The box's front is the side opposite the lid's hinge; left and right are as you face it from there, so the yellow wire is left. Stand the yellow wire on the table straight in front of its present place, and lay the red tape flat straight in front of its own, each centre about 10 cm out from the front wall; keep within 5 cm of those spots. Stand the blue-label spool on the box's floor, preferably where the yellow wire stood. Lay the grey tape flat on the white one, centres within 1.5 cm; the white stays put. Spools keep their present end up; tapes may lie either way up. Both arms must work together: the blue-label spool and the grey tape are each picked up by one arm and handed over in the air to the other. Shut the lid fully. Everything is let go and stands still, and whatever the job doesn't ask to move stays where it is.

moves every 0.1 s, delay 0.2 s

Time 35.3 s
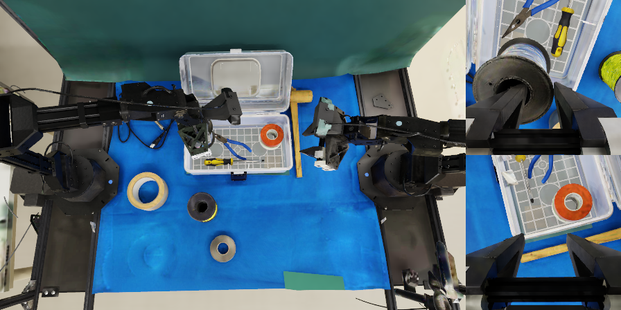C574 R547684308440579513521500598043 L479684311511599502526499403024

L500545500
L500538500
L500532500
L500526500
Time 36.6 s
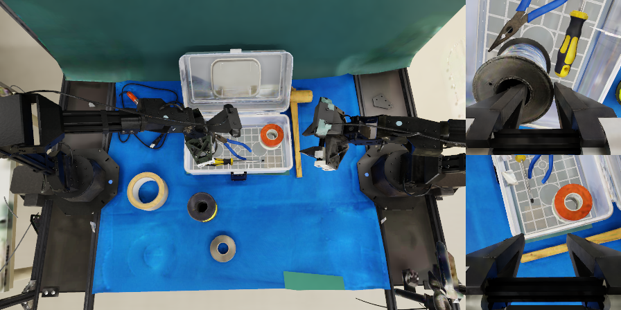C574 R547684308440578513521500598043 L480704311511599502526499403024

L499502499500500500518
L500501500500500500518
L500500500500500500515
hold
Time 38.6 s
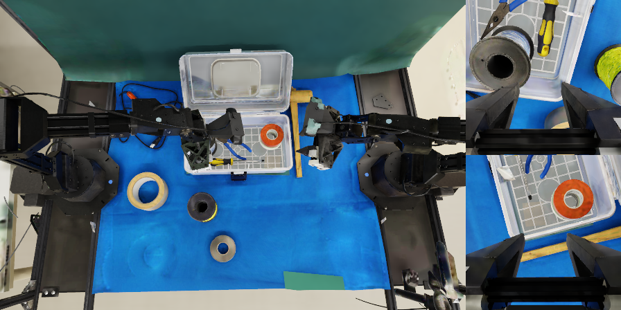C574 R544688309447584512523500597043 L480691302507600500516499401041

R480529515494503478500 L514507459500513500500
R480527515494503479500 L514506459500512500500
R481526514494503480500 L514507459500512500500
R486518511495502485500 L514506458500512500500
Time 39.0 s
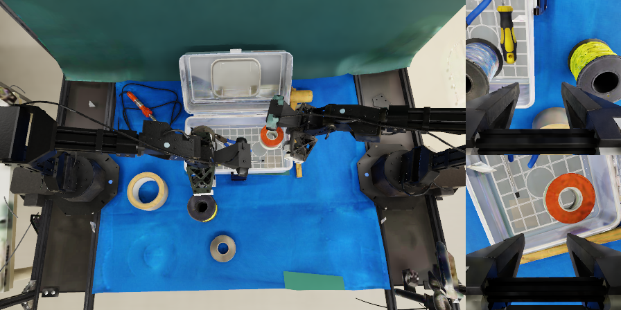C574 R537699314472596508526500597043 L484694288505600499501499400041

R491510507497501490500 L514506458500512500500
R496502503499501496500 L514506458500511500500
R499498501 L513507458500511501500
R500497501 L512506458500511501500
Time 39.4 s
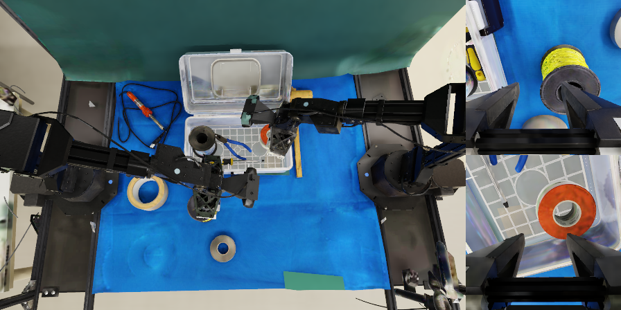C574 R532706318489599504528500596043 L487697275504600498488499401041

R500496500 L512506458500510500500
R500496500 L513506457500510500500
R500496500 L512507460500509500500
R500496501 L509503472500507500500
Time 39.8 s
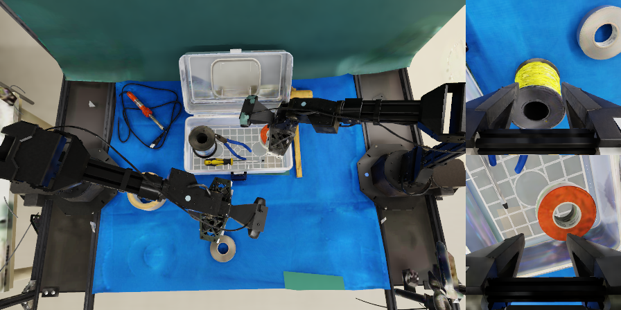C574 R532706318490599503528500596043 L491700263501600499477499403041

R500497501 L508505476499505499500
R500497500 L508506479499504499500
R500497500 L507508479500504499500
L506505480499504499500
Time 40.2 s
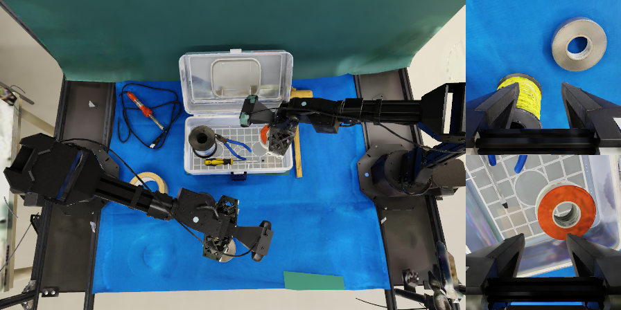C574 R532706318490599504528499596043 L494704252499600499469499405041

L506501486499503499500
L506501491
L505502492
L504503493
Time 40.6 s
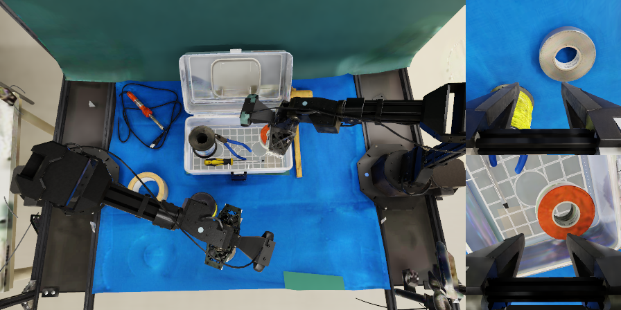C574 R532705318489599504528499596043 L495707248498600499466499406041

L504504493
L503504492499502498500
L503504491
L502503493
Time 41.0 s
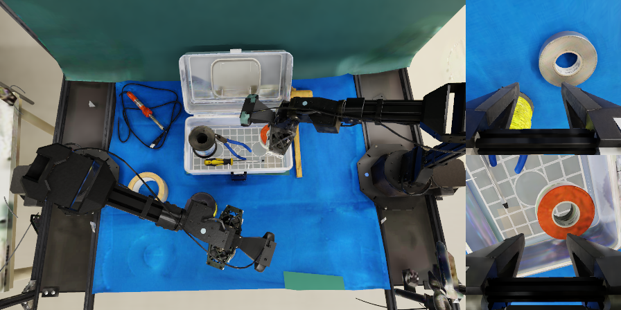C574 R532705318489599504528499596043 L495710247498600499466499406041

L501500495
L501498495
L500498495
L501498495
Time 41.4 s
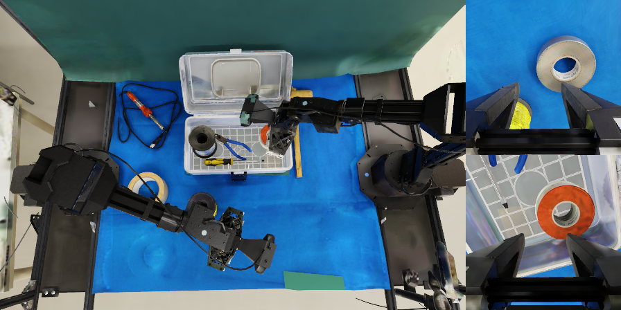C574 R532705318489599504528499596043 L496711246499600499465499406041

L501498496
L501498496
L500498497
L501498498
L501498499
L502498500
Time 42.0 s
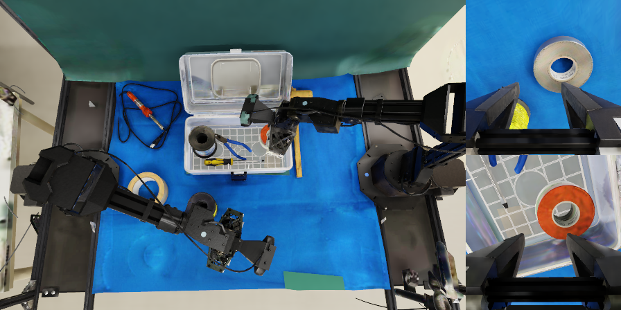C574 R532705318489599504528499596043 L496711245499600498464498407041

L501498500
hold
L501498500
L501498500
L501498500
L501498500
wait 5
R495502502 L500503498
R491504504 L500507498
R490508504 L500513498
R493513503 L499518498
R496518502 L497523499
R496520502 L495526501501500503500
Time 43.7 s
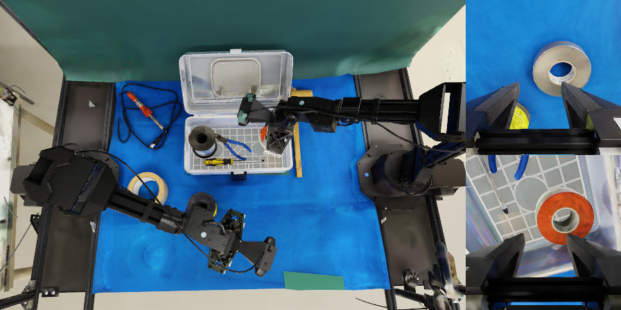C574 R530706319489599504528499596043 L497711245502600497464498407041

R499516500 L494522501502500503500
R502516499 L493520502502500503500
R504517499 L494519501501500503500
R504518499 L494519502501500503500
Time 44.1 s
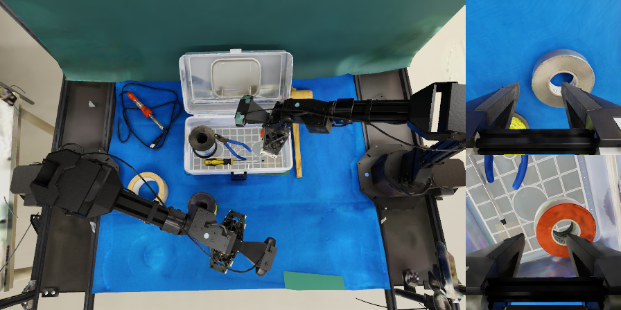C574 R528710319487599504529499596043 L498716244502600497464498407041

R504516499 L494517503501500503500
R504516497499500497500 L493515503
R504516498 L494514503
R505516498 L493514503502500503500
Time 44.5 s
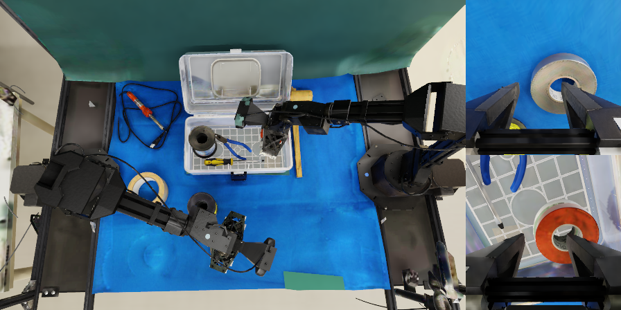C574 R528713319487599504529499596043 L498719244502600497464498407041

R505513498 L494512502
R504510498 L493512503501500503500
R504508498 L494510503
R504508498 L494510502
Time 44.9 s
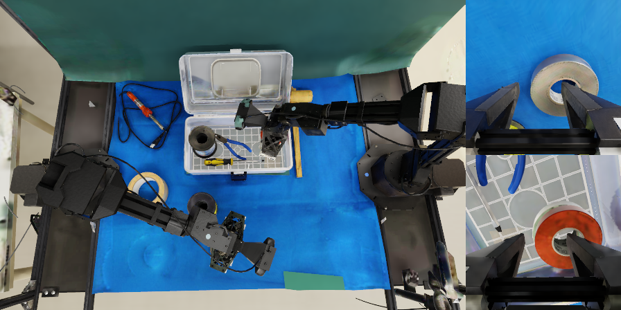C574 R528715319488599504529499596043 L498720244502600498464498407041

R504508498 L494509503
R504507498 L494509503
R504506498 L495507502
R502503498 L497505501
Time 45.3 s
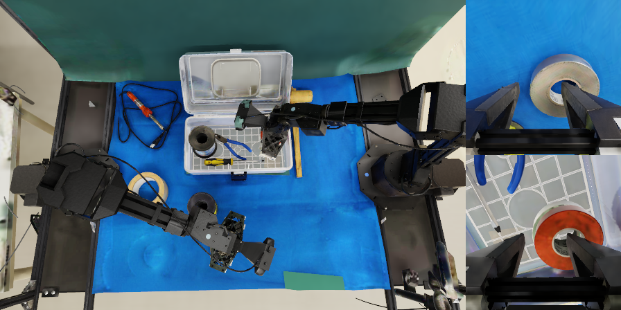C574 R528716319488599504529499596043 L497720244501600498464498407041

R501502499 L498503500
hold
hold
hold
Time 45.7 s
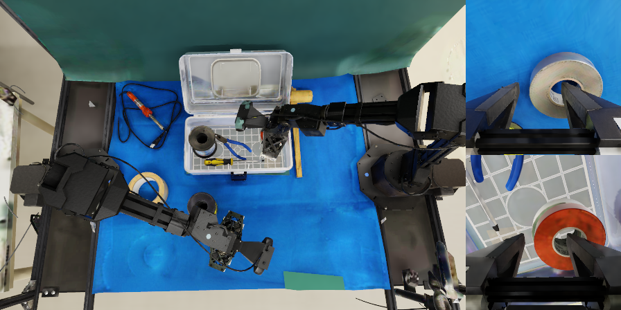C574 R529717319490599504529499596043 L496722245499600498464498407041

hold
R501500500500500500460 L500499500500500500460
R501501500500500500460 L500499500500500500460
R500500500500500500472 L501499500500500500473
R500500500500500500478 L500500500500500500476
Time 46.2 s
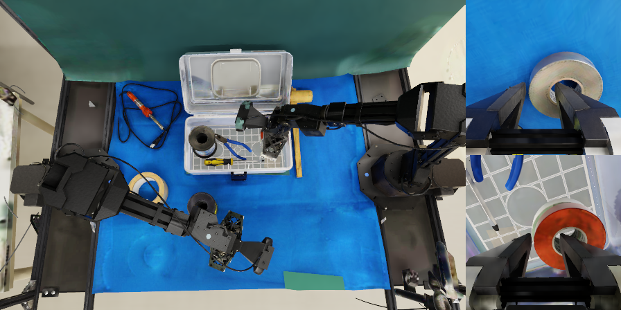C574 R529717319490599504529499596026 L496722245499600498464498407025

R499499500500500500478 L501499500500500500476
R499499500500500500478 L500499499500500500476
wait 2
R496484496500499500490 L501483500500500499490
R493467493500497501490 L501467500500500498490
R491452481500493502490 L503448500496500490490
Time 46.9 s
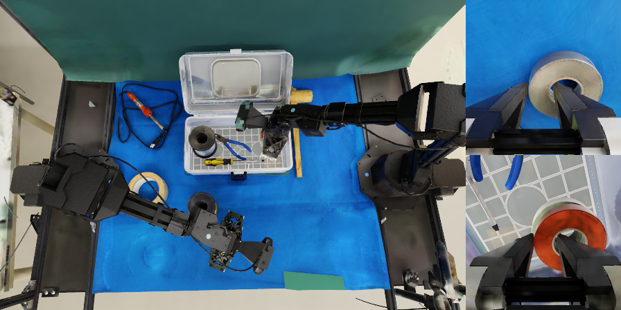C574 R530717319491600504529499596023 L496722245499600498464498407024

R491443470501490503490 L507434499493499482490
R494454462501488503490 L506439504491498478490
R497467460501487503490 L503451509491497478490
R499481460500488503490 L503463517491495478490
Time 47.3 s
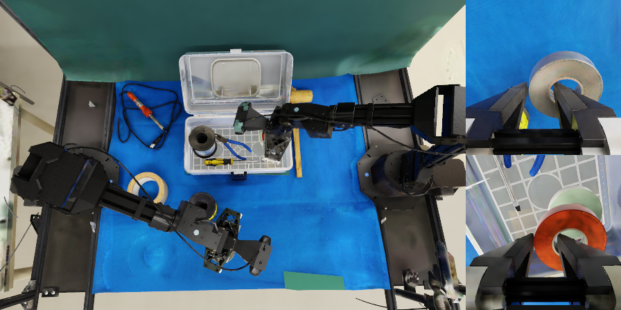C574 R530705312492600502522499597023 L496708245509599495463498407024

R502488460500488503490 L504470522492494478490
R505494459500487502490 L504477527492493478490
R506496458500486501490 L503481528492493477490
R505497458500486501490 L503484529493492477490
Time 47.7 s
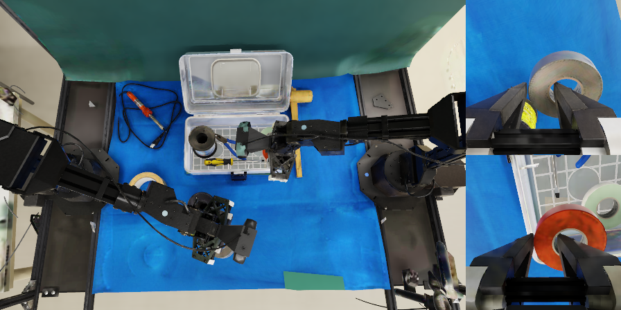C574 R530699298490600501508500600023 L496697250534593487467499406024

R505498458500487501490 L503487530493492478490
R505502459500487502490 L503487530494492478490
R505505459500486502490 L503487531494492477490
R504511461500487502490 L502488530494492477490
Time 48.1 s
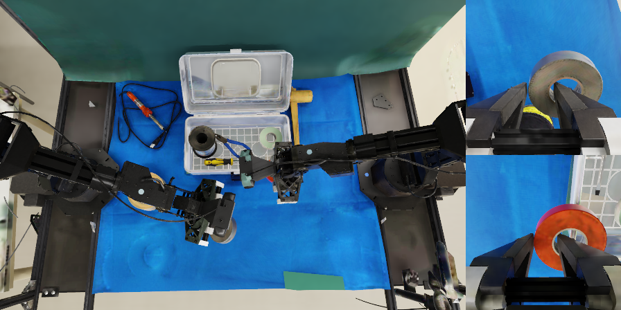C574 R532700284491600500492500600023 L496693260558580484475499403024

R503516463500488501490 L502488530495492477490
R503523467500489500490 L501489531496492478490
R503528470500490500490 L502488530496492478490
R502534480500493500490 L502488530497492477490
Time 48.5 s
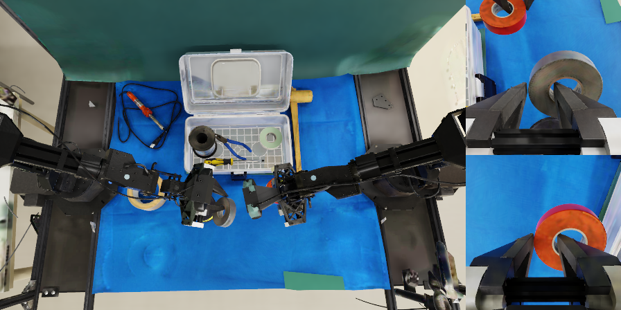C574 R534704271489599498478499598023 L496689270578561487484499401024

R502539488500496500490 L501489531497492477490
R502526495 L500493520498495485490
R502524498 L500496521499495486490
R501524498 L499497521499494485490
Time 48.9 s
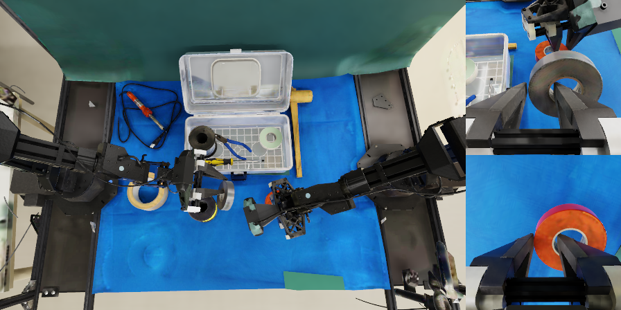C574 R535715265490599498472499596023 L496685280592538493493500400024

R502520498 L500498519498494488490
R502512498 L499499518499495489490
R502507498 L499500518500495490490
R501505498 L499499518500495489490
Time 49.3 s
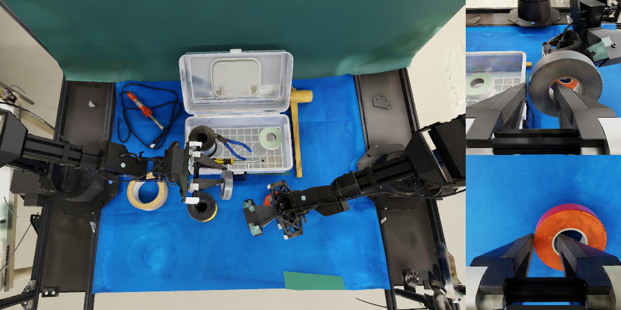C574 R535722265489599498472499596023 L496683286598522498498500400024

R502504498 L499500515500496491490
R502503498 L499501510500498495490
R502502498 L498503509500498496490
R502502498 L498503508500498496490
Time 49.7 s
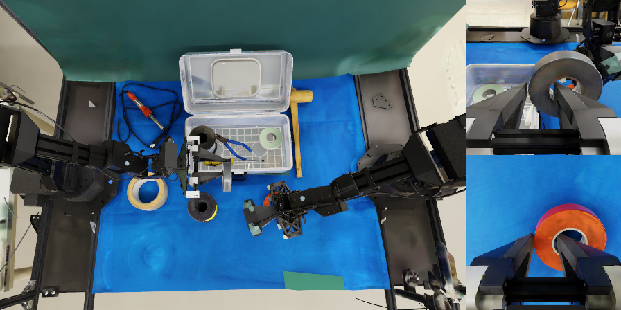C574 R535723265489599498472499596023 L496681291599510503503500400024

R502502498 L498503510500497495490
R502501499 L498502511499497494490
L498502511500497495490
L498503508500498497490
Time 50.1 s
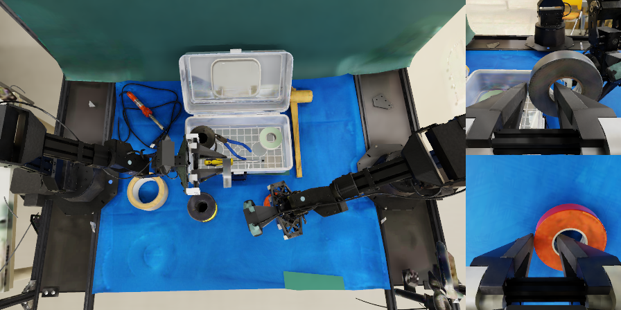C574 R535723265489599498471499596023 L496681293600503505505500400024

L498505504
L498505502
L498504502
L498505502
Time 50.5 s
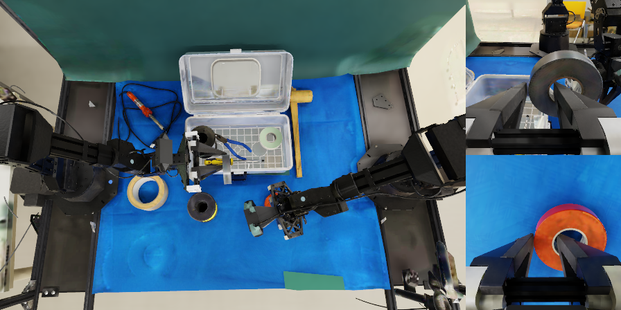C574 R535723265490599497471499596023 L496680295600499506506500400024

L498505502
L498504502
L499502502
hold
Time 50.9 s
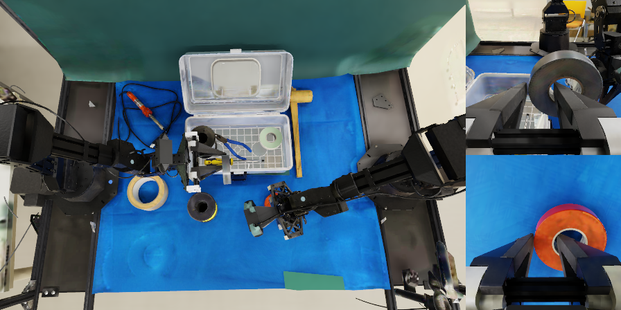C574 R535723265490599497471499596023 L496681295600499507507500400024

hold
hold
hold
R500500500500500500521
R499500499500500500521
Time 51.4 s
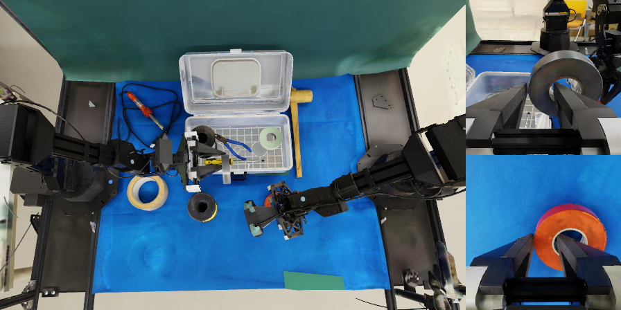C574 R535723265490599497471499596023 L496682295600500507507500400024

R499500500500500500517
hold
hold
hold
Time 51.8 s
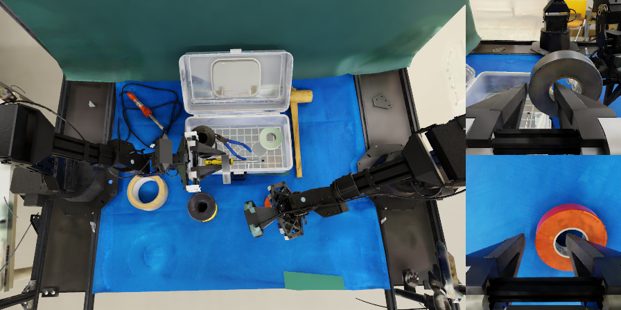C574 R535723264489599497471499596042 L496682295600500507507500400024

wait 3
R501483502500500501493
R502466502499500501493
R495461505497502510500
R486465508495504518500
R482474512494505522500
